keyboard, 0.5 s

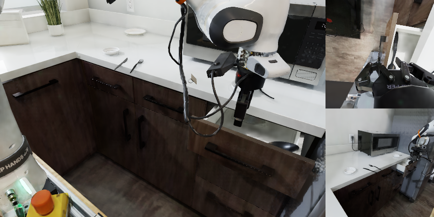R 239 374 527, 1 100 2, 46 -2 89, 59. Camera 398, 1 55 84, 100 -1 0

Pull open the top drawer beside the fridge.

> d8 f55 s5 k1 e3
